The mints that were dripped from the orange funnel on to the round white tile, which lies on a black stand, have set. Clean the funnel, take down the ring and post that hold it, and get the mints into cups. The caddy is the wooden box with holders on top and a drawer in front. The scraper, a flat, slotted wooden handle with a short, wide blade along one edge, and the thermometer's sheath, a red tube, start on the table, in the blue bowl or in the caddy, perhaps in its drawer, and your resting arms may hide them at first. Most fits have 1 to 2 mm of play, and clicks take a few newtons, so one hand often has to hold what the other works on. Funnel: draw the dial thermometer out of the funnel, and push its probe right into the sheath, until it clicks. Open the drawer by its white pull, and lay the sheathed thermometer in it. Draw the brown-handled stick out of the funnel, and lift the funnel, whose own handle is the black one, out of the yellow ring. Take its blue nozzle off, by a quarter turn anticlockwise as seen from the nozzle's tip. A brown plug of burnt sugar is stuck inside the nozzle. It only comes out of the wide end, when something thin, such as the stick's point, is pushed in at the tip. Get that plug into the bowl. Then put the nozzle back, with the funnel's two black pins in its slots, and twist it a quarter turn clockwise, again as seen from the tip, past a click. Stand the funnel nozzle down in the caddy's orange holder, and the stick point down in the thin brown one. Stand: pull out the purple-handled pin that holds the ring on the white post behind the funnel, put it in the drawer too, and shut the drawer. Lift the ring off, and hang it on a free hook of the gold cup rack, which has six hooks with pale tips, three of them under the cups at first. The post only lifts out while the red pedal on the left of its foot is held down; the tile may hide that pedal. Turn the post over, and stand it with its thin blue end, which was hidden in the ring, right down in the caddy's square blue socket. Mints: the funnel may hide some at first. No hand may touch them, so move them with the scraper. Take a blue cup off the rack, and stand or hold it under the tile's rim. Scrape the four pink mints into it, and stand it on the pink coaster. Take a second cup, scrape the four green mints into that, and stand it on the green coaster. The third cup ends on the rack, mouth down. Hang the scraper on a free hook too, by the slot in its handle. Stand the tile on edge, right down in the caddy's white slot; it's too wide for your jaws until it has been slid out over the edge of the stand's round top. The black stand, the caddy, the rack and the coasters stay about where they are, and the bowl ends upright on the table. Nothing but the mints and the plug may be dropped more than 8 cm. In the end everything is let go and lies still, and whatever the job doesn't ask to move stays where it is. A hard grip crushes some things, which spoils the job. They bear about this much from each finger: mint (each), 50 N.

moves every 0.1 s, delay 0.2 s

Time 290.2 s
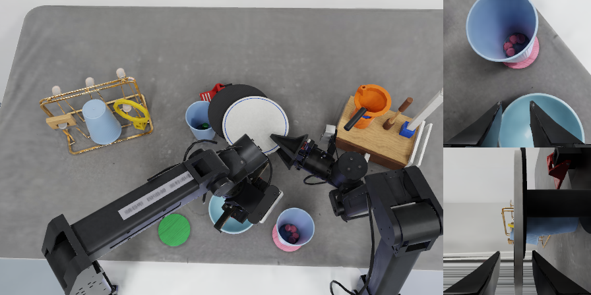C569 R524712337415499553499600501028 L514711296542590485439516422024

R499500500501500500472 L482502519502499506500
R499500499501500500472 L480501524502498507500
R499499500501500500486 L479501526503497507500
R500496500500500500495 L481501521502498506500
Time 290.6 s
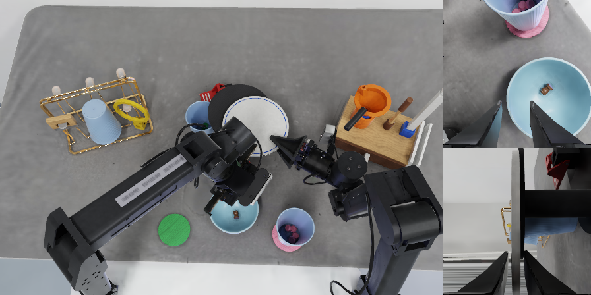C569 R524712338415499553499600501010 L507711306536593490442514420024

R500493499500500500495 L485501517502499505500
R500487500500500500495 L481502522502498506500
R500482500 L478501526502497508500
R499483500 L480501522502498507500
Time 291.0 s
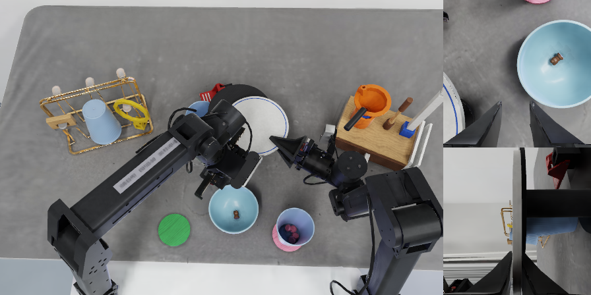C569 R524711337415500553499600500006 L500711315530595495444513418024

R499486500 L480501521502498507500
R500486500 L478501525502497507500
R500484501 L475502529502496508500
R500487501 L481502519501498506500
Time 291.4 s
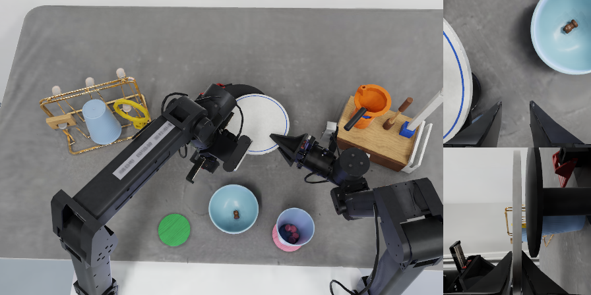C569 R524707337415500553499600499006 L493711325523597500447512416024

R500491501 L483501517501499506500
R500494501 L483500519501499506500
R500493501 L482501520501498506500
R500493501503500500495 L484502516501498506500
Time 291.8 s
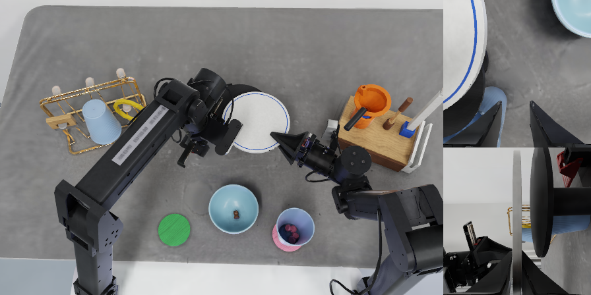C569 R524705337415500553500600499006 L486711335516599504450512414024

R500493501 L488501511501499505500
R500495500 L490501509500500504500
R500497500 L492501507500500503500
R500498500 L493502505
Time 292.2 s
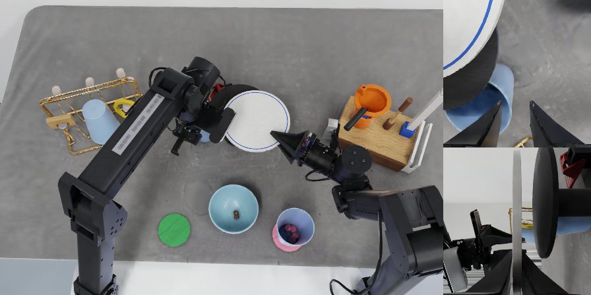C569 R524704337415500553500600500006 L481711342510599507452511413024

L494501504499500503500
L494501505
L494502504499500503500
L493502504500499503500
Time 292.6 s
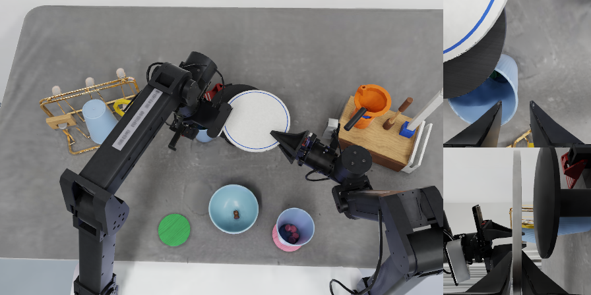C569 R524704337415499553500600501006 L479711345508599508453511412024

L496501502
L498501500
L499501499
L499502498
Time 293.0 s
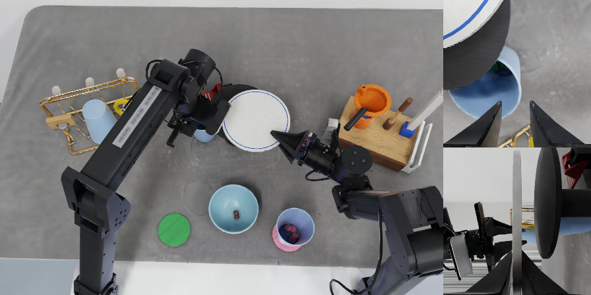C569 R524704337415499553500600501006 L477711347505599509454511412024

L499502498
L499502498
L499501498
hold
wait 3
